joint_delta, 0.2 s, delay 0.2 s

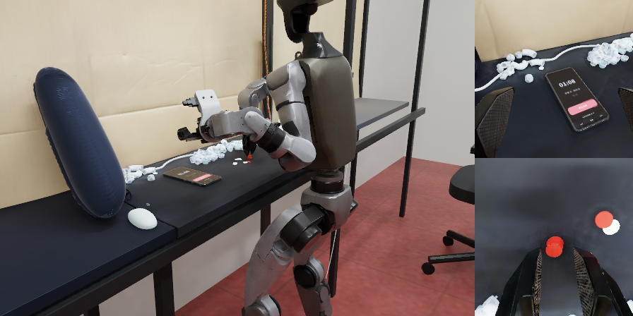R joints -84 -38 90 12 -18 -31 63, 254 -56 25, -2 -1 -100, -4 100 -1, 23. L joints 17 19 73 -38 -20 45 -83, 162 280 170, 89 -35 -29, -36 -93 2, 82. Camera -557 996 404, 61 -74 -29, -77 -63 -1

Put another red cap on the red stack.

R442592512528358273402501
